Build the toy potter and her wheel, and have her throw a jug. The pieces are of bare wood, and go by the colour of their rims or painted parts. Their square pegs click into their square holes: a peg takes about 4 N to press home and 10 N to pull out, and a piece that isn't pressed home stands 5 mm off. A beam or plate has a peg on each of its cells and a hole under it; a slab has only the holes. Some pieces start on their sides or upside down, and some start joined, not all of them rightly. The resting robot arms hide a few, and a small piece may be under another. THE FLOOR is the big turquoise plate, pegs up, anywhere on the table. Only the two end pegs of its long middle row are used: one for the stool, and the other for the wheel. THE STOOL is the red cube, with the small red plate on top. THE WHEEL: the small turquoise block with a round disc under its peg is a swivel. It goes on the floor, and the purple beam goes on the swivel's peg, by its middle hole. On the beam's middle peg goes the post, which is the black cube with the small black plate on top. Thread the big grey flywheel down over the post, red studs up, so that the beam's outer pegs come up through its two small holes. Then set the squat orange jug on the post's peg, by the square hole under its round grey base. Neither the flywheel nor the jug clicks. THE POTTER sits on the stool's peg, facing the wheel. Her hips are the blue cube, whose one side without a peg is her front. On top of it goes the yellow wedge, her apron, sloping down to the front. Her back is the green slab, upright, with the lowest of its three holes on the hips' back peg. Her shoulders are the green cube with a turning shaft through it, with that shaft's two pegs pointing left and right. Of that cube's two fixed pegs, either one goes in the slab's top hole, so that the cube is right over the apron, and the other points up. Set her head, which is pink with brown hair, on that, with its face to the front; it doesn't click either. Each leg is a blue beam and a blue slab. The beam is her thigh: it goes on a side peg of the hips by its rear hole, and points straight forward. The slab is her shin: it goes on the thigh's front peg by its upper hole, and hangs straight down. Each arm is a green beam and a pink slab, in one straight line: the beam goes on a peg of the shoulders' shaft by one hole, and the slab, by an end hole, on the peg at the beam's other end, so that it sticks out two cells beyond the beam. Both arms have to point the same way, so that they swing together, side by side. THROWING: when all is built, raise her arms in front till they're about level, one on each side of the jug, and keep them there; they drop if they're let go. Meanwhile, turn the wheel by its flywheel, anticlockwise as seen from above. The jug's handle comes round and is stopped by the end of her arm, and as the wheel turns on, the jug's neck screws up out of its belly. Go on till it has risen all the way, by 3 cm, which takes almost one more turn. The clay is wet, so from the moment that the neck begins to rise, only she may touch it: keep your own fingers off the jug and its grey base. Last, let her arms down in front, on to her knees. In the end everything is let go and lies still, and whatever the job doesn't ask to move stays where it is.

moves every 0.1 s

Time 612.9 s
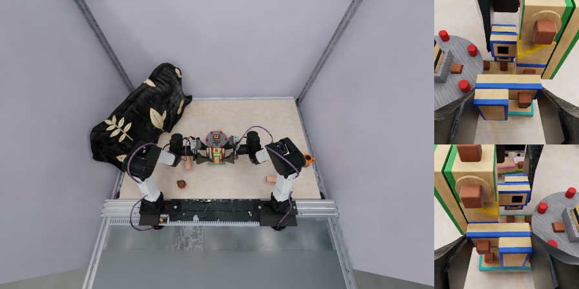C561 R493724358401513499499500600063 L479725360599514506506498400063

R484489493505495503490 L524487490507509496490
R484489493505495503490 L524487490507509496490
R484489493505495503490 L524487490507509496490
R484489494505495503490 L524487490508508496490
R484489494505495503490 L524487490507508496490
R484489494505495503490 L524487490507508496490
R485490494505495502490 L521488491507508496490
R487491495504495502490 L519489492506507497490
R490493496503497502490 L514492494505505497490
R492495497502497501490 L511494495504504498490
R493496498502498501490 L509494496503503498490
R495497498 L506496495503503499490
R496498499501499500490 L504497495502503499490
R497499499 L501498496502503499490
R498500499 L501498495
R498500499500499500490 L499498494502503499490
R499500500 L498499492502504499490
L498499491502505499490
L499499490502505499490
L499500491501504499490
L499500492501503499490
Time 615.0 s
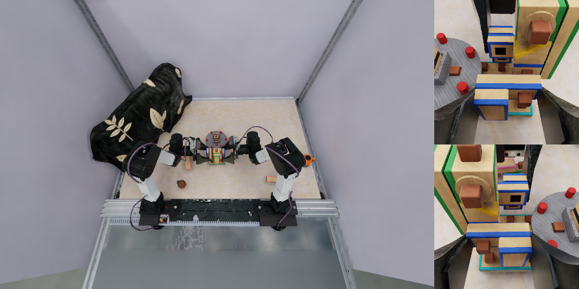C561 R493724358401513499499500600063 L479724359599513504504499400063

L499500492500503499490
L499500492500503499490
L499501492500503500490
L500501492
L500501492
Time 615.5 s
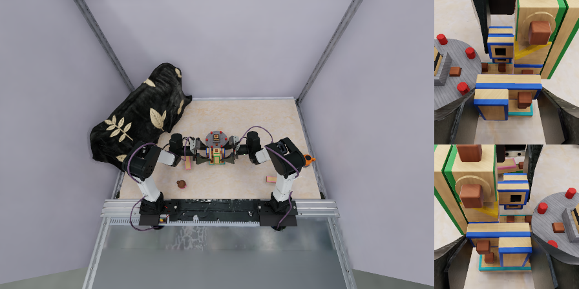C561 R493724358401513498498500600063 L479724359599513503503500400063

L500501492
L500501492
L500501492
L500501493
L499501493
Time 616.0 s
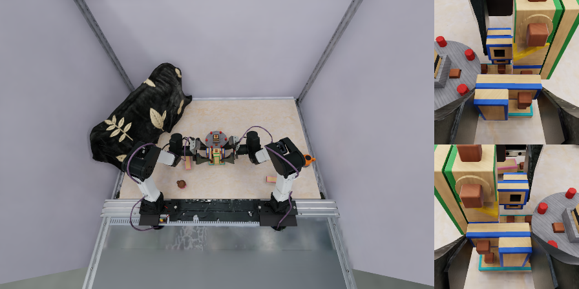C561 R492724358401513498498500600063 L479724359599513502502501400063

L499502494
L499503495
L499503495
L499504496
L499504496
L499504496
L499504496
L499504496
L500504496
L500504495
L499504496
L499504496
L499504496
L499504496
L499505496
L499506496497500501490
L499507496497499501490
L499507496497499501490
L498507496497499501490
L499506497497499501490
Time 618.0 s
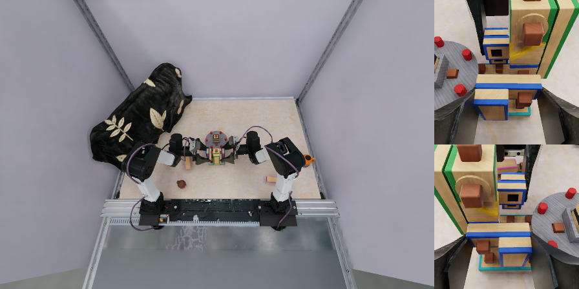C561 R492724358401513498497500600063 L479724358599513501501500400063

L499505498497499501490
L499505498
L499505498497499501490
L499505498
L499505498
L499505498
L499505498
L499505498
L499505498
L499505498
L499505498
L499505498
L499504499
L499503500
L500503500
L500503500
L500502500
L499502501
L500502501
L500502500
L500502500
L500502501
L499502501
L499503502
L499503502
L500503502499498501490
L500503502
L500503502
L500503502
L500503502
L500503502
L499503502
L499503502
L499503502
L500502502
L500502502
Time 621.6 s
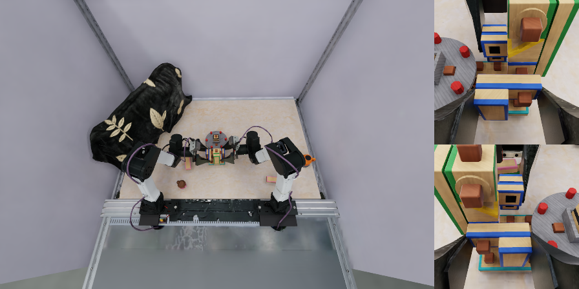C561 R492724358401513497497500600063 L479725357599514502502499400063

L500502502
L499502502
L499502502
L500502501
hold
hold
L499502501
L499502501
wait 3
L500501500
hold
L501500500500501500490
hold
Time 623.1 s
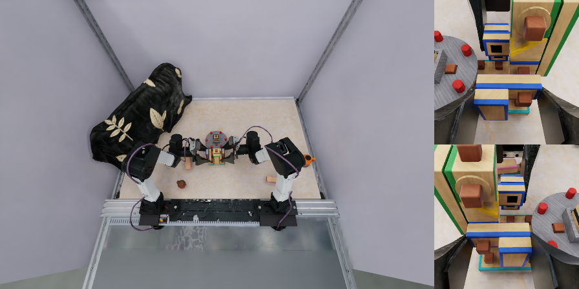C561 R492724358401513497497500600063 L479725358599514503503498400063

L501500500
L502500500
L503499500
L504499501501500500490
L505499501
L506499501
L506499501
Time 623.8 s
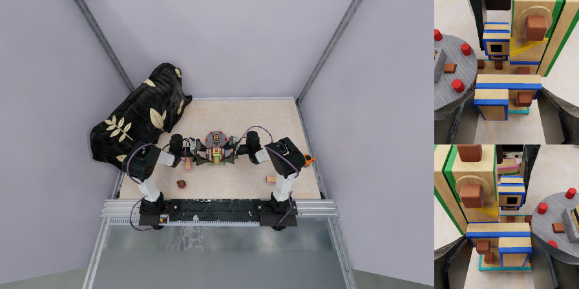C561 R492724358401513497497500600063 L479725358599515503504498400063

L506499501
R499499499 L506497501
R498498499 L508496501503501499490
R495496497501499501490 L511493500504502498490
R493495496502498501490 L514491499505503497490
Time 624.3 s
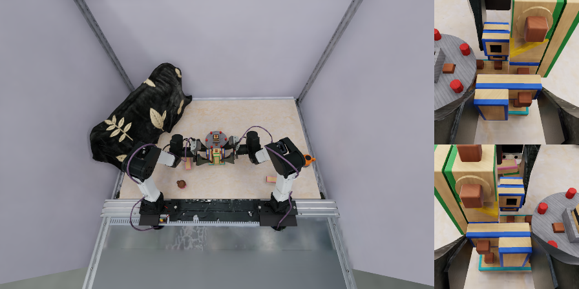C561 R492724358401513498497500600063 L479726358599515503504497400063

R492494496502497502490 L514491499506503497490
R490493495503497502490 L517489498507504497490
R489492494504496502490 L519487498508504496490
R487490494504495503490 L521486497509505496490
R487490494504495503490 L521486497509505496490
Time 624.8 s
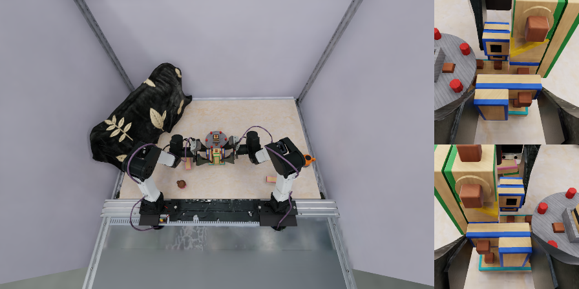C561 R492724358401513498498500600063 L479726358599515504505496400063

R486490493505495503490 L523485497510506496490
R485489492505495503490 L524484496510506495490
R485489493505495503490 L524484496510506495490
R485489493505495503490 L524484496510506495490
R485489492505495503490 L524484496510506496490
R485489492505495503490 L524484496511506496490
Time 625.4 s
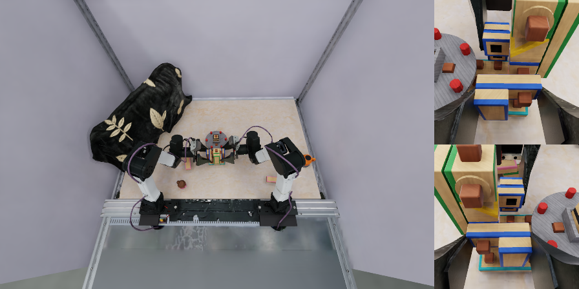C561 R493724358401513498498500600063 L479726358599514504505496400063

R485489492505495503490 L524484496511506496490
R484489492505495503490 L524484496511506496490
R485489492505495503490 L524484496511506496490
R485489492505495503490 L524484496511506496490
R486490493505495503490 L521485497509506496490
R488492494504496502490 L518487497508505497490
R492495496502497501490 L511491498505503498490
R496498498501498501490 L505496498503502499490
R497498498 L503496498502502499490
R498498498501499500490 L501496498
R498497498501498501490 L502493498503502498490
R497497497501497501490 L502491497504503498490
R497496497501497501490 L502490498505503498490
R498496497502497501490 L503488498505504497490
R497497497501497501490 L503487498506504497490
R497496497501497501490 L503485499507504496490
R497497497501497501490 L503483499508504496490
R498497497501497501490 L504481500508504495490
R497496496502497501490 L505481500509505495490
R496496496502497501490 L506480500510505495490
R494494495502496501490 L510481499510505495490
R492493494503496502490 L514481498510506496490
R492493494503496502490 L513482498510506496490
R490492494503496502490 L516482497510506496490
R488491493504495502490 L519482496510506496490
R487490492504495503490 L522483495510507496490
R486490492504495503490 L522483495510507496490
R485489492505494503490 L524483495510507496490
R484488491505494503490 L527483494510507497490
R484489491505494503490 L527483494510507497490
R484489491505494503490 L527483494510507497490
R484489491505494503490 L526483494510507497490
R484489491505494503490 L526483494510507497490
R484489491505494503490 L527483494510507497490
R484488491505494503490 L526483494510507497490
R484488492505494503490 L526483494510507497490
R484489491505494503490 L526483494510507497490
R484489491505494503490 L527483494510507497490
R484489491505494503490 L527483494510507497490
R486490492504495503490 L523485495509507497490
R488491494504495502490 L520487495508506497490
R492494496502497502490 L513491497505504498490
R496497498501498501490 L506495498503502499490
R497498498 L503495498502502499490
R498498498501499500490 L501496498
R498497498501498501490 L502493498503502499490
R498497497502497501490 L502491497504503498490
R497496496502497501490 L503489498505503497490
R497496496502497501490 L503487498506504497490
R498496497501497501490 L503484499507504496490
R498496497502497501490 L504482500509504496490
R498496497501497501490 L504480500509505495490
R497496496502497501490 L505477501511505495490
R497496496502497501490 L506477501511505494490
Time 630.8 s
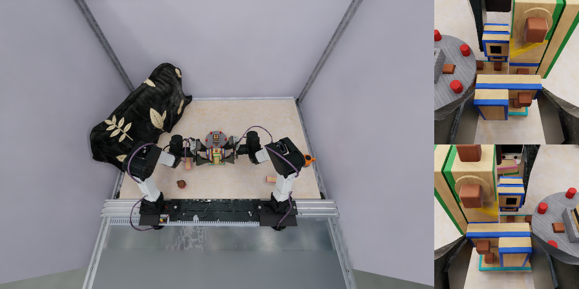C561 R492724358401513497497500600063 L479725358599513504504497400063

R496496496502497501490 L507477501511505495490
R494494495502497501490 L510479500510505495490
R493493494503496502490 L514482498510505496490
R494494495503496502490 L513482499510505496490
R494493495503496502490 L514483499510505496490
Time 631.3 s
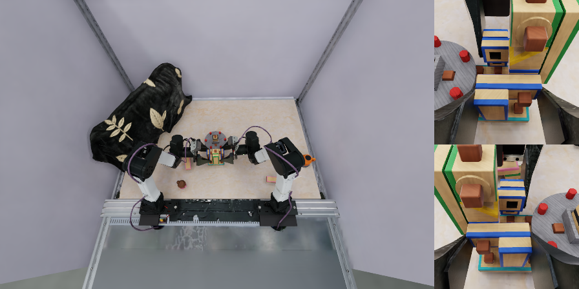C561 R491723357401513497497500600063 L480725357599513503503498400063

R492492495503496502490 L516484498509505497490
R491491494504496503490 L518484498509505497490
R491490495504496503490 L518485498509505497490
R489489494505495503490 L519485497508506497490
R488488494505495503490 L521486496508506497490
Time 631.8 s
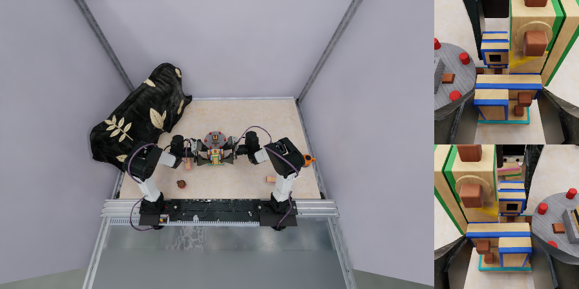C561 R491724357401513497497500600063 L481725357599513503503499400063

R488488494505495503490 L521486496508506497490
R488488494505495503490 L521486496508506497490
R488489494505495503490 L521486496508506497490
R488489494505495503490 L521486496508506497490
R488488494505495503490 L521486496508506497490
R488488494505495503490 L521486496508506497490
R488489494505495503490 L521486496508506497490
R488488494505495503490 L521486496508506497490
R488488494505495503490 L521486496508506497490
R488488494505495503490 L521486496508506497490
R489489495505496503490 L519488497507505498490
R490491495504496503490 L517489497506505498490
R493493496503497502490 L512491498505504498490
R495496498502498501490 L507494498503502499490
R497498499501499501490 L504496498502502499490
R499499499500499500490 L501498499501501500490
R499499499500499500516 L501499499501501500516
R499500499500499500516 L500499499500501500516
R499500499500499500515 L500499498500501500515
L501498499
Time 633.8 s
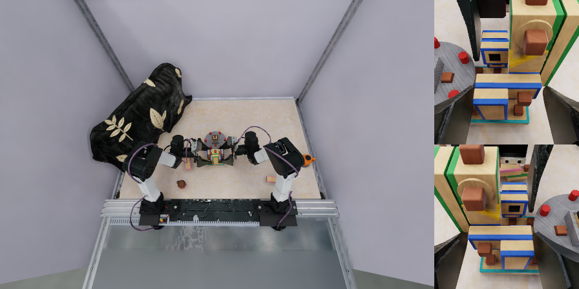C561 R490724357401513496496500600078 L481725357599513503503498400078

R506501499499499500500 L496500496500502500500
R511502497498498499500 L491501493499503500500
R522504495497498499500 L480503490498503501500
R532505494495498499500 L470503488497503501500
R542502495492502497500 L466500486498502504500
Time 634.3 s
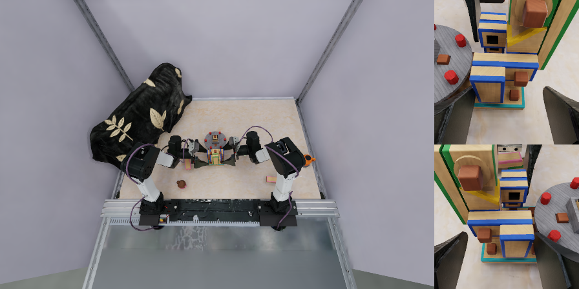C561 R495726357401515496497504600078 L475727356599516504505493400078

R547500493489505495500 L467498483499501506500
R551491489483513491500 L473496475500502510500
R554487485477520487500 L477496469500502513500
R558483483471529484500 L479496465501502516500
R560483485468535482500 L478496466501502519500
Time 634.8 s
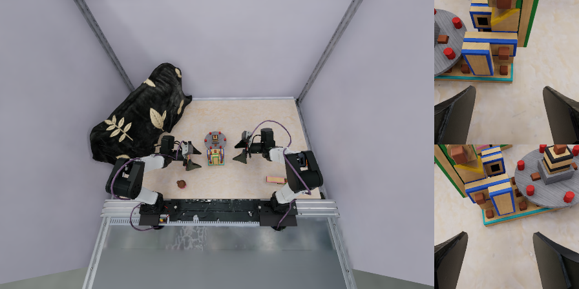C561 R514718359405527516521516596078 L465723350596528506506498400078

R563491486466539482500 L476496466501504522488
R564498488464542484500 L476495466501505524488
R565505491465545485500 L474491467503509526490
R566505494468547487500 L472488466504512527500
R566505495471549488500 L469490463505518531500
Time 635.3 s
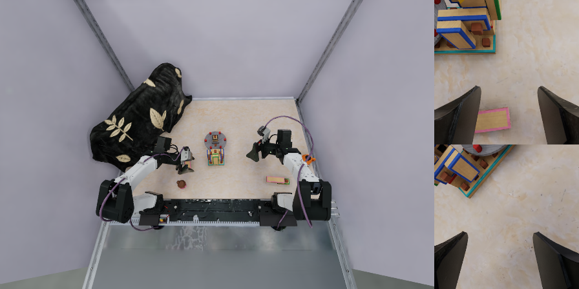C561 R537714358429553547569535564078 L457719341585553504501506400065

R567504495473551490500 L466493461505522534500
R568502496476552491500 L462500460506527538500
R569501496478554492500 L459505460508531541500
R569499497481555492500 L459508462509534541500
R569498496484556492500 L460508465511536540500
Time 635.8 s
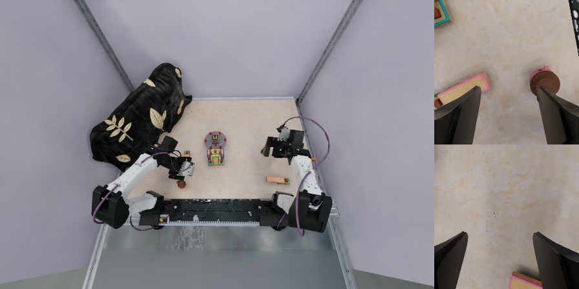C561 R560715357471574561594534503078 L446719328553584488465509407065

R570497496487557492500 L467509471511534534500
R572496495489558492500 L474508476511532529500
R573494495493558491500 L482512481507524520500
R573493495495558490500 L486517483503517513500
R573494495497559489500 L488517487500509508500
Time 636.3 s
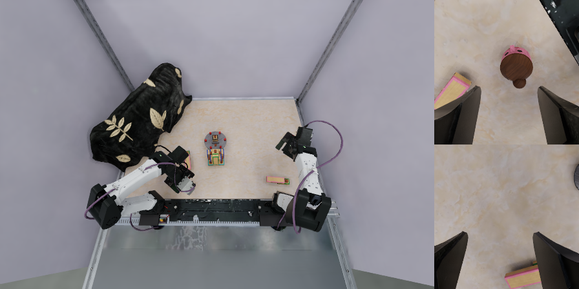C561 R583714357518581555579522442078 L440724320524596485436504424065

R574494495499559488500 L493512493500505504500
R575495495502559486500 L498505498501504501500
R577496495504559484500 L500502500501503500500
R575502496506556482500 L500501499500503501500
R574505498508553480500 L499501498500503501500
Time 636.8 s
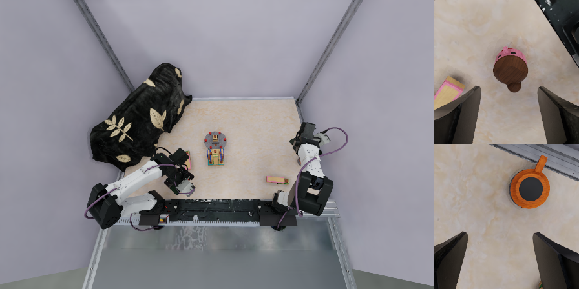C561 R605717357557577528531511406078 L440726320522596485435503424065

R562510499508544481500 L498501497500503501500
R552513499508535483500 L499501497500503501500
R535510497506523488500 L499501497499503501500
R523510495503514492500 L499501497499503501500
R515505492501509495500 L498501497
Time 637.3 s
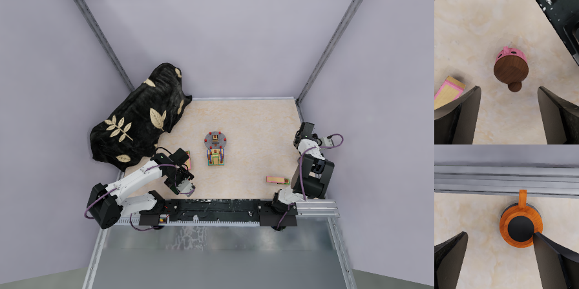C561 R617724358571569512504513401078 L440726320522596485434503425065

R510504490500507496500 L498501497
R509503488499506497500 L498501497
R508503487498506497500 L498501497
R508503486498505497500 L498501497
R508503486497505497500 L498501497
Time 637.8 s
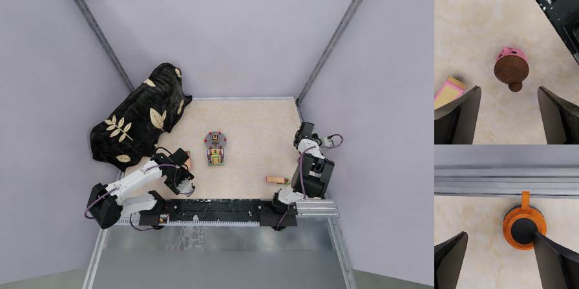C561 R617724359572569512503515401078 L440726320522596485434503425065

R508503486497505497500 L498501496
R508503486497505497500 L498501496
R508503486497505497500 L498501496
R508503486497505497500 L498501496
R508503486497505497500 L498501496
R508503486497505497500 L498501497
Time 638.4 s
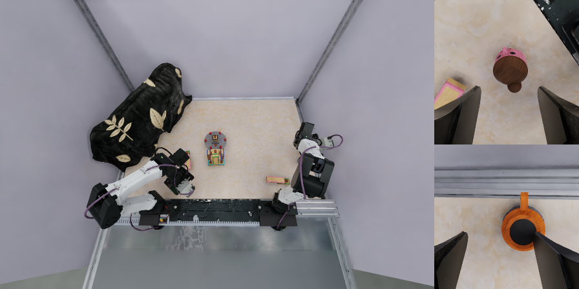C561 R618724358572568511501514401078 L440726319521597484432503426065

R506503488497504498500 L499500498
R504502492498502498500
R501502495
R500501497
R499501497
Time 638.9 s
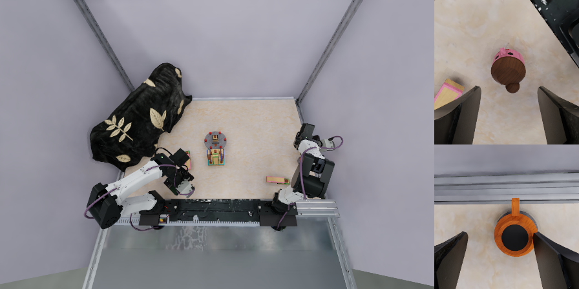C561 R619725356574566508499513401078 L439726319520597484432502427065

R499501497
R499501498
R499501498
R499501498
R499501498
R499501498
R499501498
R499501498
R499501498
R499501498
R500502498 L501501500
R501500499500500501500 L501502499
R503500500499501501500 L504505500501498499500
R503503499498501502500 L506509501501497498500
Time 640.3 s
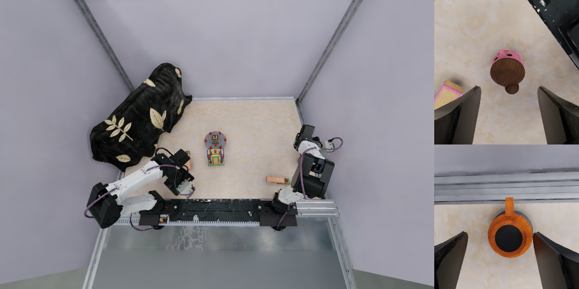C561 R620726354574567506498511401078 L440727318520597483432501427065

R502508499497500502500 L507514503502497498500
R501512499495500503500 L507517504502498497500
R499516499494499503500 L506519505502498497500
R499517499494499504500 L505519505502499497500
R499512500496499503500 L505514505502499497500
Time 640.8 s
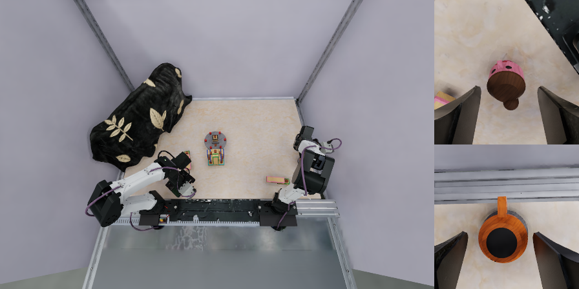C561 R620731353572569502497506400078 L440732318520597483433501426065

R499511500496499503500 L504512504502499498500
R498510501497499503500 L503510503
R498511501496499503500 L502510501500499499500
R498510501497499503500 L501509501
R499509502497499502500 L502507502
